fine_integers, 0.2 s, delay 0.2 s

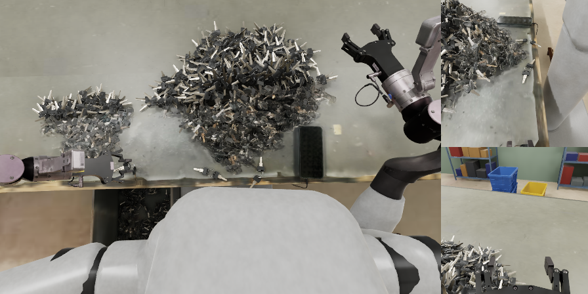R 467 -323 237, 93 28 -26, 28 -96 -2, 71. L 188 289 86, 6 -76 -65, -100 -8 1, 23. Camera 124 26 788, 15 -1 -99, -4 -100 0
46737,-32270,23652,-23289,-3195,-17875,7060,18757,28852,8565,17891,-16473,8130,2268

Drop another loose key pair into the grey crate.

46737,-32270,23652,-23289,-3195,-17875,7060,12227,38696,7398,16148,-19114,6118,0
